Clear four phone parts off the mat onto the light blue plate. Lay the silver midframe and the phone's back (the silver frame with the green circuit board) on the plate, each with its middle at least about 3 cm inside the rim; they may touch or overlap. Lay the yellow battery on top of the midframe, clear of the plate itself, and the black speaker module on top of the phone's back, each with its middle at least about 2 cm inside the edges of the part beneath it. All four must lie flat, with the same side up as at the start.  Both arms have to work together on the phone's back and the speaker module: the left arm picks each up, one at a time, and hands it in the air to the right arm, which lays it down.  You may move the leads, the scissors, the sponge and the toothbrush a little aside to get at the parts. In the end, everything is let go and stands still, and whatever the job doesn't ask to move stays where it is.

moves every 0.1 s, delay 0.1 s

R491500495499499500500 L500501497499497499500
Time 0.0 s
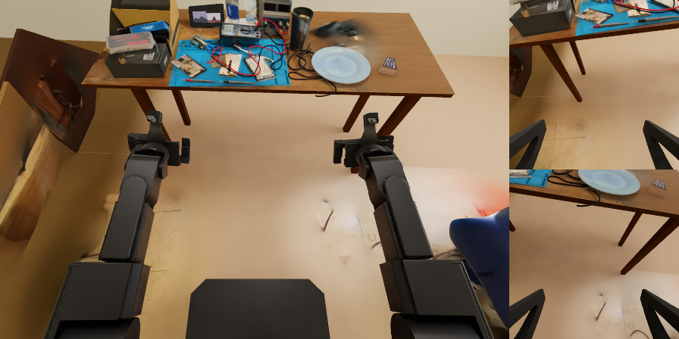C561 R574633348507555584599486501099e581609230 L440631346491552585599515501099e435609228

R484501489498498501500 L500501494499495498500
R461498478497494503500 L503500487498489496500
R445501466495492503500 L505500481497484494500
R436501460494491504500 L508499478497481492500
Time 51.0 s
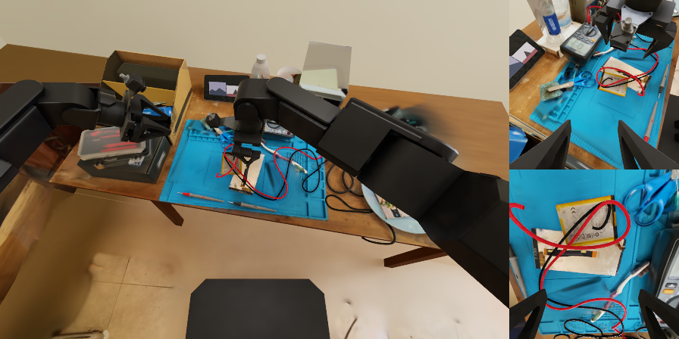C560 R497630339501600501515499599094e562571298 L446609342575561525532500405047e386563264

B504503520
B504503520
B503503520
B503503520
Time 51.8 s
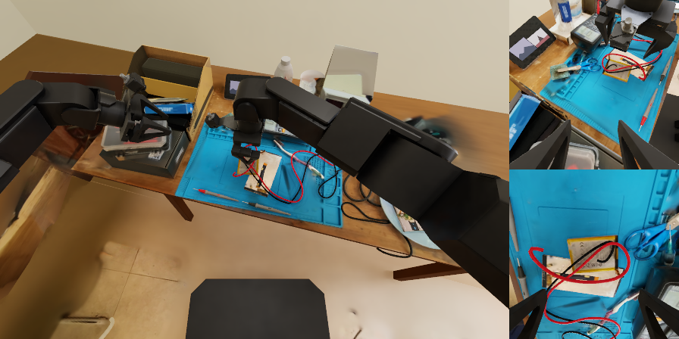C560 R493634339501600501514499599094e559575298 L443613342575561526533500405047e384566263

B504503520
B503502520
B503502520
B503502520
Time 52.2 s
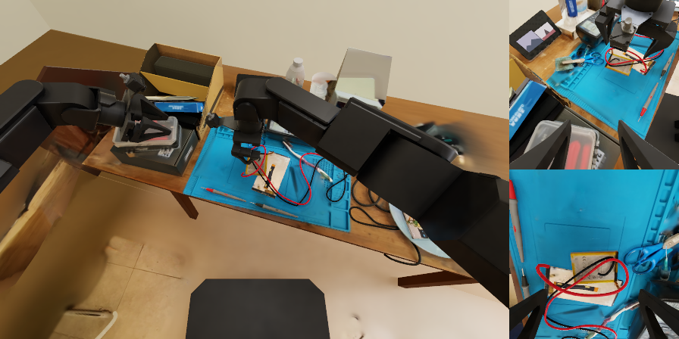C561 R494629339501600501514499599094e560570298 L444608341575561526533500406047e385561262

B504503520
B503502514
B502502509
hold
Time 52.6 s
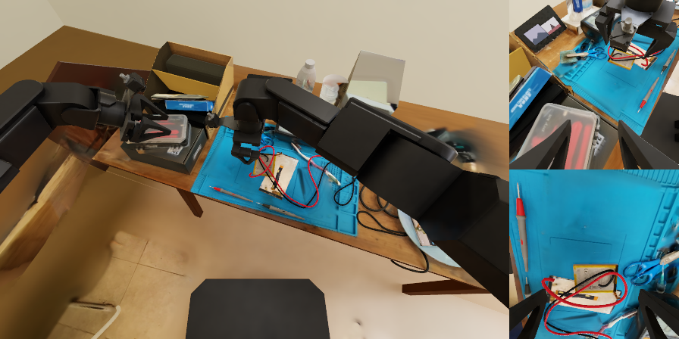C560 R496631341501600501514499599094e562572300 L446610343575561526532500405047e387564265

hold
hold
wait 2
R500506501
R500512502
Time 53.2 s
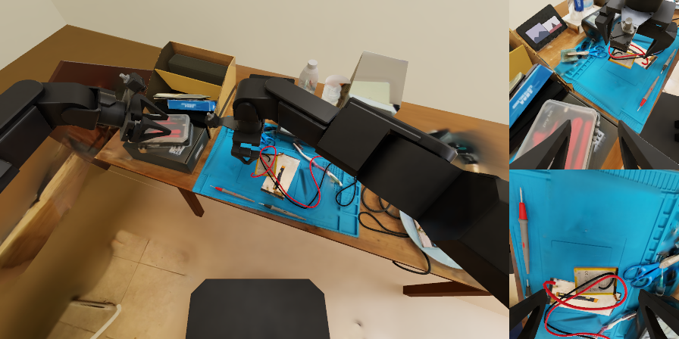C559 R495627340499600501515499599094e560567298 L445606343575561525532500405047e385559264

R500525503
R498534502499500499500e484493506
R500537500e483493505
R505533501499500497500
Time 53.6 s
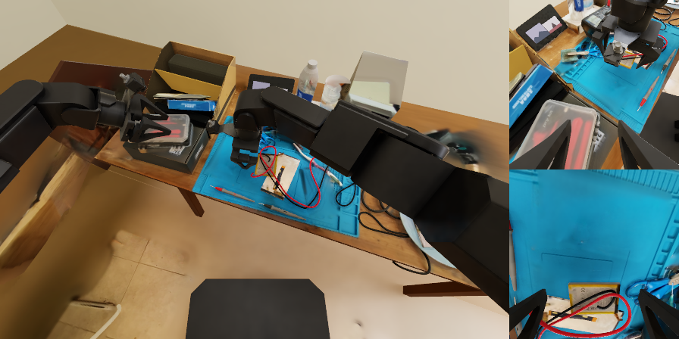C559 R494638341498600500515500599094e556566299 L445606343575561525532500405047e385559264

R504523500
R503516498
R500509498
R499505497
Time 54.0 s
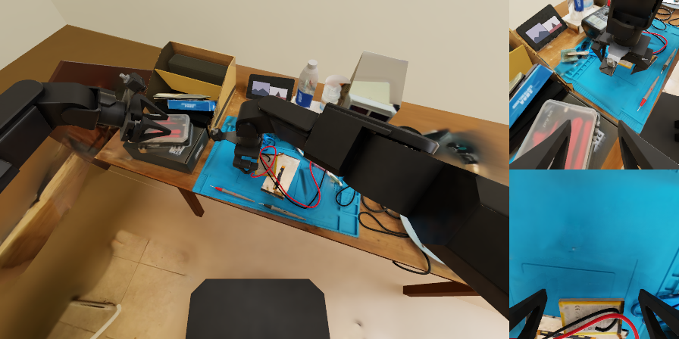C559 R495644342499600500516500599094e553566300 L445606343575561525532500405047e385559264

R499503497
R499502498
R499502498
R499502498
R499502498
R500502498
R500502498
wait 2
R507502498
R514503497
R521505495
R528509494499499500500
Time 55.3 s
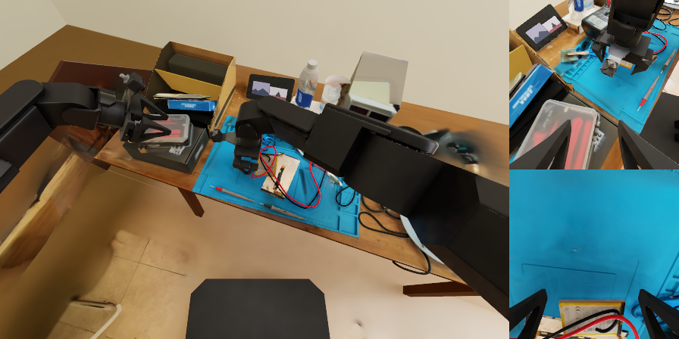C559 R496644342499600501515499599094e555566299 L445606343575561525532500405047e385559264

R524509493
R516506495
R507505496
R504507496
